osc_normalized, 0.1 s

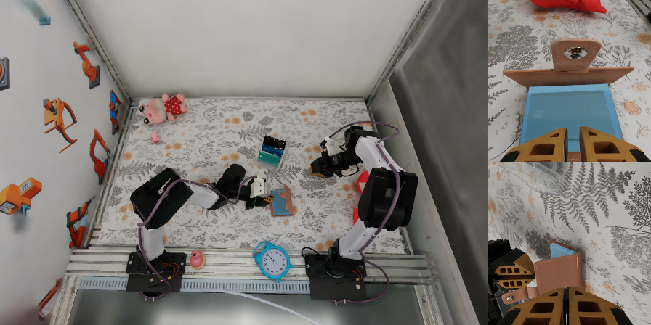R 307 -241 111, 0 67 -74, -2 -74 -67, 0. L 226 -93 55, -2 -92 -39, -100 2 3, 7. Camera -118 -12 946, 48 2 -87, 2 -100 -1

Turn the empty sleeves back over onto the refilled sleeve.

[0.000, 0.000, 0.000, 0.000, 0.000, 0.000, 1.00, 0.001, -0.057, 0.001, 0.000, 0.000, 0.000, 0.87]
